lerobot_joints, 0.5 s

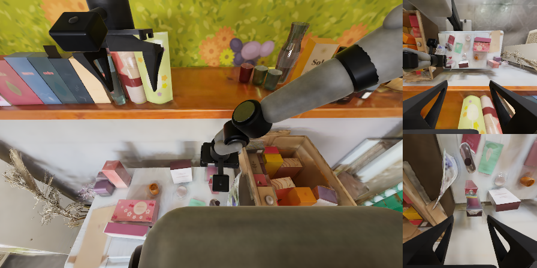R joints -102 24 -111 -115 -17 2 -46, 343 2 227, 17 -2 -99, 6 100 -1, 67. L joints -132 42 -123 -72 56 -89 -99, 337 195 523, -17 -1 -98, 0 100 -1, 84. Torso joints 705. Base. Camera 63 60 671, 69 0 -72, 0 -100 0
{"right_j1.pos": -101.7, "right_j2.pos": 24.4, "right_j3.pos": -110.8, "right_j4.pos": -114.8, "right_j5.pos": -16.9, "right_j6.pos": 1.7, "right_j7.pos": -46.3, "right_grip.pos": 75, "left_j1.pos": -132.5, "left_j2.pos": 42.4, "left_j3.pos": -122.7, "left_j4.pos": -71.8, "left_j5.pos": 56.2, "left_j6.pos": -89.1, "left_j7.pos": -98.6, "left_grip.pos": 94, "t1.pos": 704.8, "forward.pos": 0.0, "left.pos": 0.0, "turn_left.pos": 0.0}

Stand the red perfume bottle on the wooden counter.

{"right_j1.pos": -96.0, "right_j2.pos": 20.0, "right_j3.pos": -113.3, "right_j4.pos": -111.3, "right_j5.pos": -19.7, "right_j6.pos": 5.4, "right_j7.pos": -44.4, "right_grip.pos": 74, "left_j1.pos": -132.5, "left_j2.pos": 42.4, "left_j3.pos": -122.7, "left_j4.pos": -71.8, "left_j5.pos": 56.2, "left_j6.pos": -89.1, "left_j7.pos": -98.6, "left_grip.pos": 94, "t1.pos": 704.8, "forward.pos": -0.1, "left.pos": 0.0, "turn_left.pos": 0.0}
